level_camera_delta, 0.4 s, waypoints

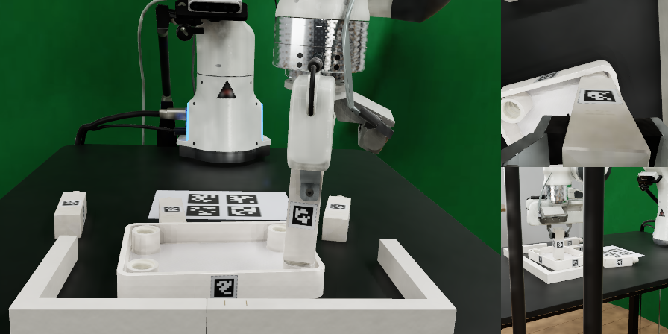R 67 156 579, 0 100 1, -15 1 -99, 32. Camera 276, 1 24 97, 100 -3 0

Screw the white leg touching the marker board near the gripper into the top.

R494500499500493500536
